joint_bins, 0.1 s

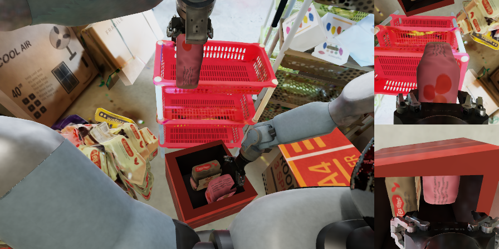R joints 24 74 -115 76 -125 2 28, 370 -43 285, -19 33 -93, -95 -30 9, 103. L joints -91 -52 100 -106 5 -28 55, 549 151 854, 57 -3 -82, 3 100 -1, 71. Camera -2 201 1227, 58 -7 -81, -4 -100 6

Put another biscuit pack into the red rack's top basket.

120 128 133 120 123 128 130 255 133 124 128 138 131 124 124 74
